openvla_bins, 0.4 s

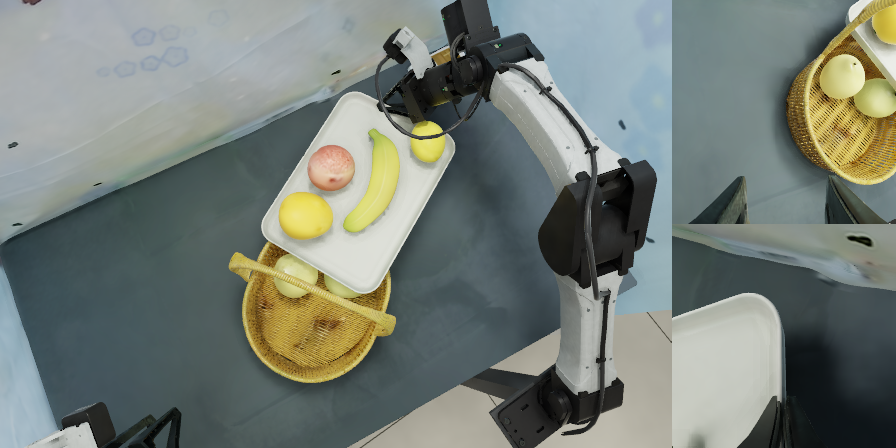R 84 -205 802, -72 10 68, 49 -62 62, 4. L -218 245 576, 16 -48 86, 86 -36 -36, 40. Camera 841, 0 -24 -97

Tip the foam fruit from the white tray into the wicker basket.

125 127 121 129 123 127 0 128 128 128 128 128 128 104
